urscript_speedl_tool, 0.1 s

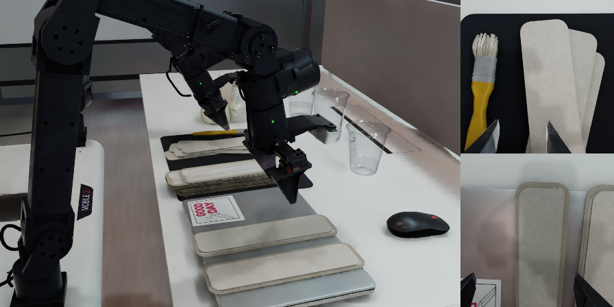R 83 370 716, 23 97 7, 30 0 -96, 81. L -16 420 1146, 47 88 9, 22 -2 -97, 39. Camera 475, 0 40 92, 100 0 0

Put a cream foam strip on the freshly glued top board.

speedl(in_tool([0.000, 0.000, 0.000, 0.00, 0.00, 0.00]), a=5) # right
rq_move(23) # right
speedl(in_tool([0.016, 0.033, 0.009, 0.05, -0.36, -0.08]), a=5) # left
rq_move(139) # left
